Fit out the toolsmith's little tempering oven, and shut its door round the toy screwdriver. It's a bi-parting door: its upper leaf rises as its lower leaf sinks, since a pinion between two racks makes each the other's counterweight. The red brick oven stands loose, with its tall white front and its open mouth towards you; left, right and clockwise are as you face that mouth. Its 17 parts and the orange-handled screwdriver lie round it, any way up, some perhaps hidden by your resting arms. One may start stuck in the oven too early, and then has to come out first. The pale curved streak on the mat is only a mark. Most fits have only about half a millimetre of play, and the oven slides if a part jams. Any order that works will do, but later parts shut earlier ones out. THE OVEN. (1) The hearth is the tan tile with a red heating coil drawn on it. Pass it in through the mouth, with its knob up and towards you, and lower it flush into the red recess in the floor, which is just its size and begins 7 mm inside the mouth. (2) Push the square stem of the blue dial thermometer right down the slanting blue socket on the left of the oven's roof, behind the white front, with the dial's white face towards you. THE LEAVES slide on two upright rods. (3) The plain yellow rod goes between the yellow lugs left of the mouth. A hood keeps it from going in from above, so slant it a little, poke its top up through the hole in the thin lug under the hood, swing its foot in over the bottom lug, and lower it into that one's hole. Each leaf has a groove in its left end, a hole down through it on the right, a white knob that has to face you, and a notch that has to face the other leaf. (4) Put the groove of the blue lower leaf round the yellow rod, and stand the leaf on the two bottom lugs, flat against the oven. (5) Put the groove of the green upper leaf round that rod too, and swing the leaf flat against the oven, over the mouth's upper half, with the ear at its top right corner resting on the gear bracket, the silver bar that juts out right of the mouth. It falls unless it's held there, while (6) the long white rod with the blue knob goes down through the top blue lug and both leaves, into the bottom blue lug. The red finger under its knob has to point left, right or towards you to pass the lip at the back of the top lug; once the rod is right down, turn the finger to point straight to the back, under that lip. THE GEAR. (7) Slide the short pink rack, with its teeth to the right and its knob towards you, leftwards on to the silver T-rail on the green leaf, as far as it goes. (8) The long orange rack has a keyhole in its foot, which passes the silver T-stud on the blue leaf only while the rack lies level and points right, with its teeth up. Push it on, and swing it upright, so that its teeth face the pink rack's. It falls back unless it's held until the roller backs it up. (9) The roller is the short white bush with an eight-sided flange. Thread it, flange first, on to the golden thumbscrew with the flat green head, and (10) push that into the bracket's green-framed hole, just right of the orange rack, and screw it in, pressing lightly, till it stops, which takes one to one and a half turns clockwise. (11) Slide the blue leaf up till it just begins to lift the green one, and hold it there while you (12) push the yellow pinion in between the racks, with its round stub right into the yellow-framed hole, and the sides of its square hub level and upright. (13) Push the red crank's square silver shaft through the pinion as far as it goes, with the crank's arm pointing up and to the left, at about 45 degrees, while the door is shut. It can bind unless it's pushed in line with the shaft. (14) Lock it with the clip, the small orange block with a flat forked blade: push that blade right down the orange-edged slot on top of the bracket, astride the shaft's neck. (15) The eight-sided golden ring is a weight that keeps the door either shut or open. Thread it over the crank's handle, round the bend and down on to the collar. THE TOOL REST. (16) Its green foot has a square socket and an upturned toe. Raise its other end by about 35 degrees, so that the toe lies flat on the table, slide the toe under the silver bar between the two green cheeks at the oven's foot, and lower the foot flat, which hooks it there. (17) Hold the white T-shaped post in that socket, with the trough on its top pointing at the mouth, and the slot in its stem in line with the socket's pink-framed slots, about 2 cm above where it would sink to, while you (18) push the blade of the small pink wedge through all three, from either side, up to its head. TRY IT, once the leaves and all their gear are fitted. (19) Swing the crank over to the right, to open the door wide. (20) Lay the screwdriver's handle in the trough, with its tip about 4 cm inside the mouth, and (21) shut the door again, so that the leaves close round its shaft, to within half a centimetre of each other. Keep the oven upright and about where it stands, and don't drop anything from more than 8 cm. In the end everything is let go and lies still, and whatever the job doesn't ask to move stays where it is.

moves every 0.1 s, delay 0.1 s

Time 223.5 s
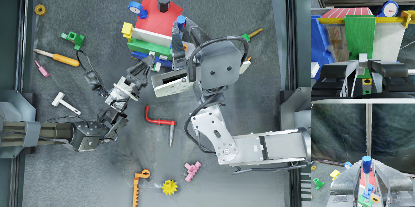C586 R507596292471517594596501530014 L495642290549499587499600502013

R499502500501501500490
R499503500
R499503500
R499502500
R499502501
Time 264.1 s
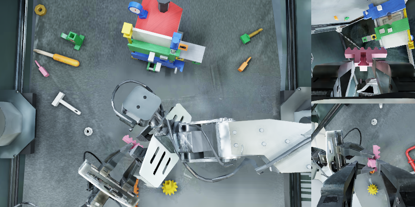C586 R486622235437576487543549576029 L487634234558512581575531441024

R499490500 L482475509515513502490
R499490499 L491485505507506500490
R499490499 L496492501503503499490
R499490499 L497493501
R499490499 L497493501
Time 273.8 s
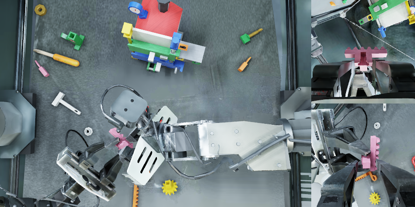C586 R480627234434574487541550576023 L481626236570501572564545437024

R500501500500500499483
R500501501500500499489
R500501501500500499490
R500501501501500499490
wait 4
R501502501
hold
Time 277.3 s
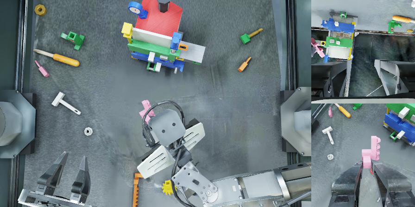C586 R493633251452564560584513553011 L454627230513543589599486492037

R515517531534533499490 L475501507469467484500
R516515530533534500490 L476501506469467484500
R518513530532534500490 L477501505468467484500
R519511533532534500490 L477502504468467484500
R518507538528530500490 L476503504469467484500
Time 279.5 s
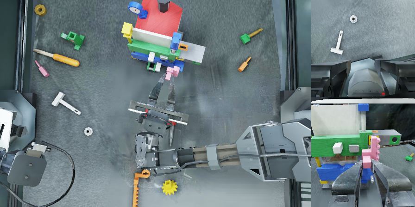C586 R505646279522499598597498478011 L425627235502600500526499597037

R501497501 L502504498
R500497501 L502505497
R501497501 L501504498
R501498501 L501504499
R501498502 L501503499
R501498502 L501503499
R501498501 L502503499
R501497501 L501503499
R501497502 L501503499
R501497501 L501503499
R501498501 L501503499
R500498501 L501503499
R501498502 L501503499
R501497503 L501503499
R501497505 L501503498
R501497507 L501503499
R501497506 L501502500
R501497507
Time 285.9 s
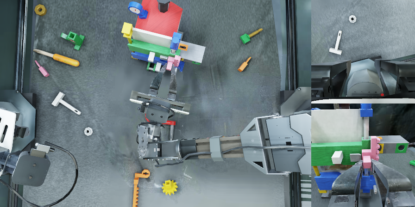C586 R506644285521499598598498479011 L426628234501600500525500597037

R497502504
R496503504
R496503504
R496503504
R495504504
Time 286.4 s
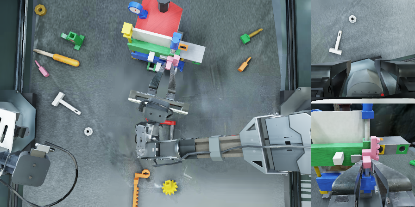C586 R505644285522499598598498478011 L426628234501600500525500597037

R494503504
R500500500
R500500500
hold
hold
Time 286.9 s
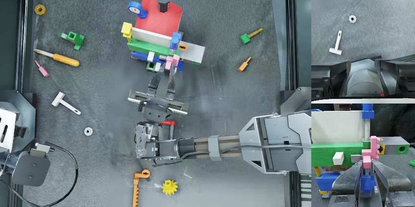C586 R505644285522499598598498478011 L426628234501600500525500597037

hold
R500501500499501501490
R501501500
R502501500
R502502499500501502490
R501503500
R502503500
R502504501
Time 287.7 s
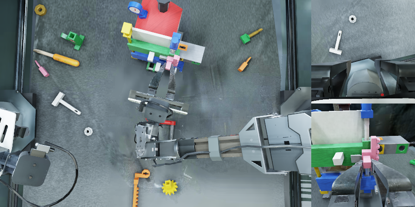C586 R505644285522499598598500478011 L426628234501600500525500597037

R502504501
R501503500
R501503500
R501503500
R502503501
R501503500
R501503500
R501503500
R501503500
R502503501
R501503500
R501503501
R501503500
R501503500
R502503501
R501503500
R501503500
R501503500
R501503500
R501503500
R501503500
R501503500
R501503500
R501503500
R501503501
R501504500
R501504500
R501504500
R501503501
R500504502
R499504502
R499504502
R499504502
R499504502
R498503502
R498503503
R497503503
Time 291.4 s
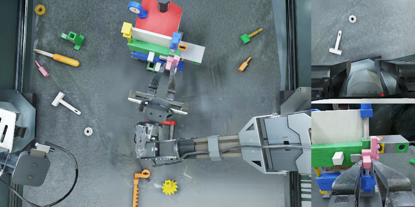C586 R505644285522500597597500478011 L426628234501600500525500597037

R497503503
R497503503
R497503502
R497503502
R498502503
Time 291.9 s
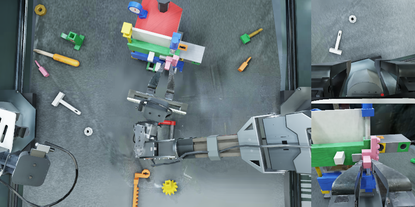C586 R505645285523500597597501477011 L426628234501600500525500597037

R498502503
R498502503
R498502503
R499502503
R498502502
R498502502
R499502503
R499502503
R499502502
R499502502
R499502503
R499502502
R499501502
R499502502
R499502502
R499502502
R499502502
R499502502
R500501502
R500501502
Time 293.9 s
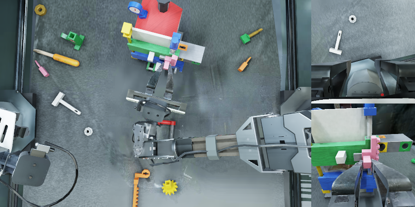C586 R504645286522499597597500478011 L426628235501600500525500597037

R501501502
hold
R501501502
hold
R500501502
R499501502
R498501502
R498501502
R497500502
R497501502
R497501503
R497502502
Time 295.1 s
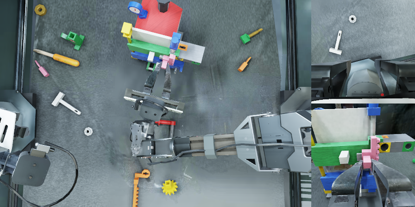C586 R502645286523499597597500477011 L426628235501600500525500597037

R497501501
R498501502
R498501501
R498501501
R498501502
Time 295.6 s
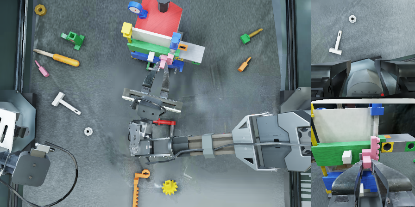C586 R501645286523499597597500477011 L426628235501600500525500597037

R498501501
R497501502
R497501501
R497501502
R497501501
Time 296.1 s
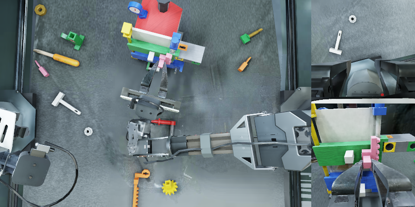C586 R501645287523499597597500477011 L426628235501600500525500597037

R497500502
R496500501
R500500500
R500500500
hold
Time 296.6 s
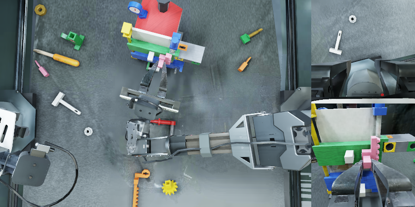C586 R500645287524499597597500476011 L426628235501600500525500597037

hold
R500501500500500500514
R500500500500500500511
R500500500500500500508
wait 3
R497500488
R494501478
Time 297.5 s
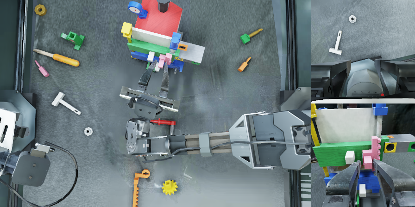C586 R500645287524499597597500476020 L426628234501600500525500597037

R492501471497499496500
R491501465495497492500
R491502463488494481500
R491504463482493472500
R492505464478490466500
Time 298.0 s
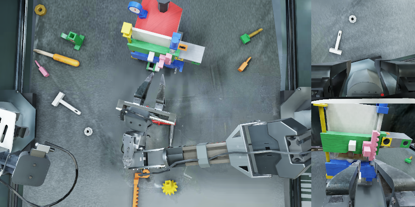C586 R498646278523504597596480478020 L426628234501600500525500597037

R492502464477488465500
R493500466477486465505
R493499467477485465505
R494499468477483465505
R495499468478481466500
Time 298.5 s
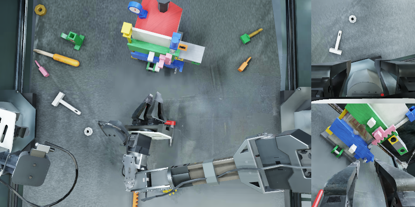C586 R496650266515524596565424509025 L426628234501600500525500597037

R495498468479479467500
R496500468479477467500
R497500468480475467500
R497500468481474468500
R497500468482472469500
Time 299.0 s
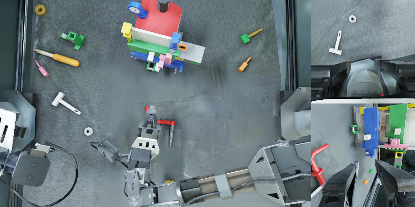C586 R494652255505546589505411546026 L426628234501600500525500597037

R498500467482471470500
R498500466483468471506
R498500466484467472506
R498500465485465474505
R498499464485464475500
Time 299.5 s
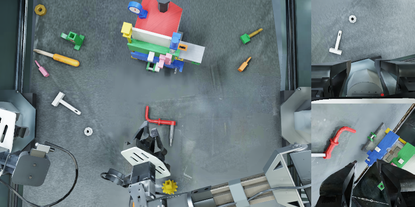C586 R493655244496565576440438551032 L426628234501600500525500597037

R499499464486462476500
R499499464487461477500
R499500463488459479500
R499500463488459481500
R499500462489457483500
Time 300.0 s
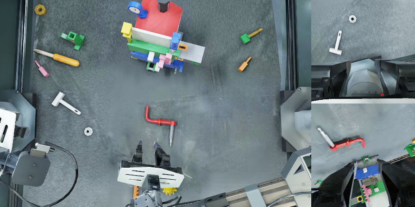C586 R492656232486580558403476509033 L426628234501600500525500597037

R499500462490456485500
R500500461492455487500
R500500460492455488500
R500500460494454491500
R500503461494453493500
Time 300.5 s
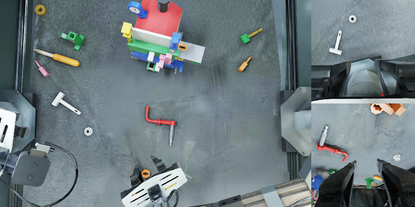C586 R491657220475590536416499446033 L426628234501600500525500597037

R498505462495453496500
R498506462496453497500
R496511467498455500500
R495515472498458501500
R493520481498470502500
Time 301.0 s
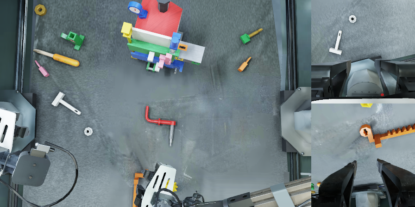C586 R489662207465593512474503403033 L426628235501600500525500597037

R492522489498482502500
R496518495499492501500
R500512496499497499500
R503507495
R503505495
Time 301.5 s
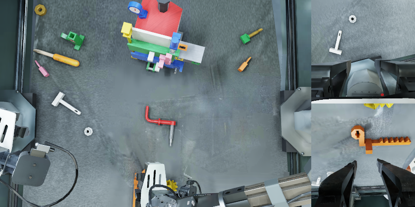C586 R486667204460592503496501400033 L426628235501600500525500597037

R503504495
R503503495
R502504496
R502504495
R502503496
R502503496
R502503495
R502503495
R502504496
R502503495
R502503495
R502503496
R502503496
R502503495
R502503496
R502502495
R502503495
R502503496
R502502495
R502502496
R501502497
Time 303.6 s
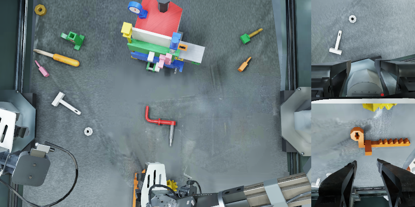C586 R486667204461592503496501400033 L426628235501600500525500597037

R500506497
R499509496
R498511497
R497509497
R496507497
R496506496
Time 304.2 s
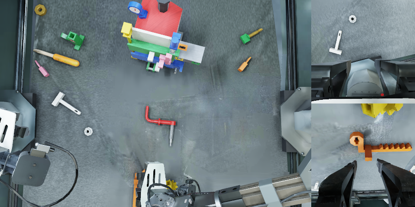C586 R486671204462592503496501400033 L426628235501600500525500597037

R497506497
R497506496
R496505497
R497505497
R496504497
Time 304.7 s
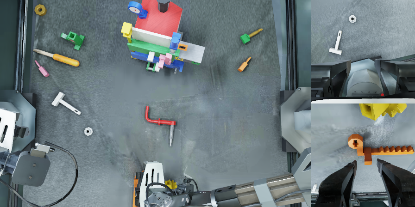C586 R485673203462593503496501400033 L426628235501600500525500597037

R497504498
R496504497
R497505498
R497505497
R497506498
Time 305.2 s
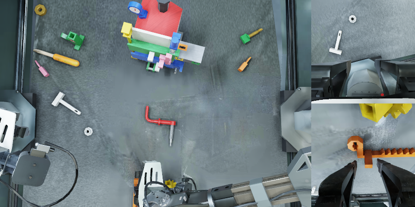C586 R484675203462593503497501400033 L426628235501600500525500597037

R497504498
R498503497
R498501497
R498500498
R498500497
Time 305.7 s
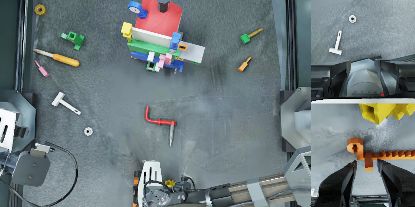C586 R483677203462592503497501400033 L426628235501600500525500597037

R499501497
R499500497
R499500497
R499499497
R500500498
R500499498
R500500498
R500500498
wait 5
R501501498
hold
hold
hold
R500500499500500500467
R500500499500500500467
R500500500500500500480
R500500500500500500488
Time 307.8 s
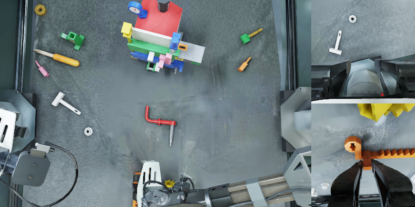C586 R483676203462592502496501400012 L426628235501600500525500597037

R501501500500499500488
R501501500500499500488
R501501500
hold
hold
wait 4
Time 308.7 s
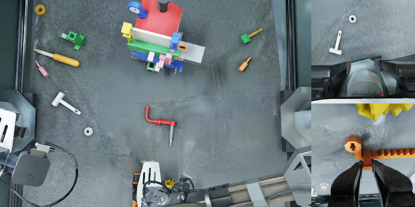C586 R483676203461592502496500400013 L426628235501600500525500597037

R501490500
R501479500
R501471502499511499490
R499465503496521499490
R501466508495534499490
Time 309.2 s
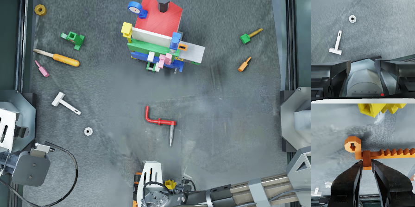C586 R484673204464593504489500401013 L426628235501600500525500597037

R504469510495540499490
R507474515496544501490
R507476516497545502490
R508479519498545504490
R508483520499545505490
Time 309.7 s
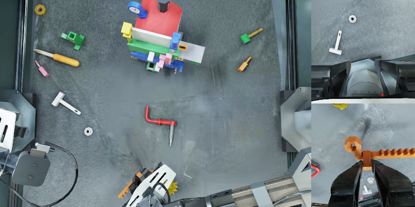C586 R487666212474595519430495429013 L426628235501600500525500597037

R509486521500546507490
R508487523501546508490
R509489523503545510490
R508491525504545511490
R508494526505545512490
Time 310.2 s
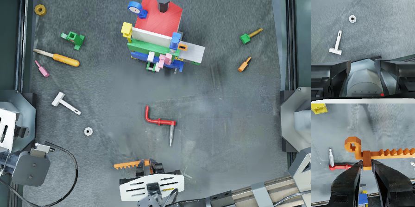C586 R492662221483592535401485492013 L426628235501600500525500597037

R508496527505545513490
R509498526507544515490
R509499527508544516490
R510499526509543518490
R511501526510542518490
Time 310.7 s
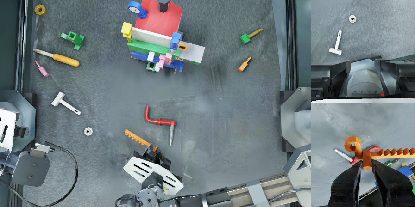C586 R496661231493586550425462554013 L426628235501600500525500597037

R511501527511541520490
R511502527512541520490
R511503527514539522490
R512503526515539523490
R512502526516537525490
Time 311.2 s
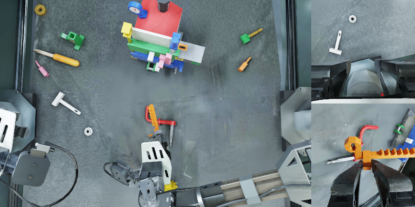C586 R501662241502577564487437577013 L426628235501600500525500597037

R511502525516536526490
R511503526517534527490
R511503526518534527490
R512503526519532529490
R512503526519531530490
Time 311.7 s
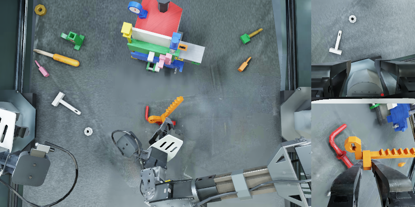C586 R505664250510565576554432550013 L426628235501600500525500597037

R511504527520529531490
R511505527521528531490
R512506529522527532490
R512507529523525533490
R512507530521521529490
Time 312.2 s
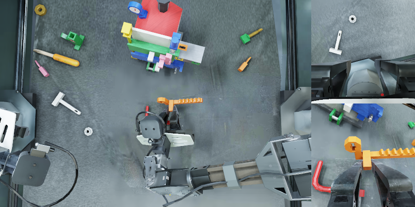C586 R509667261518550585594465501013 L426628235501600500525500597037

R510507529519518526490
R509507526513511517490
R508506525509507509490
R505503516505503503490
R503501509503501501490
